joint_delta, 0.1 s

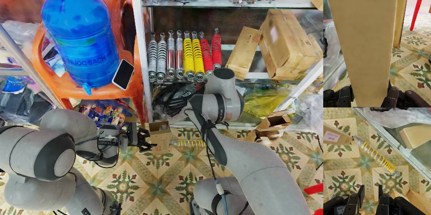R joints 2 -45 4 -151 2 106 -35, 314 -257 356, 1 -1 -100, 62 -78 2, 29. L joints -45 -7 27 -166 -105 124 159, 306 0 173, 12 -90 -41, -99 -13 -1, 53. Camera -119 -43 1143, 56 0 -83, -1 -100 -1

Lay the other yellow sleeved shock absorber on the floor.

R505526564560553463637499 L498520499509504491499459
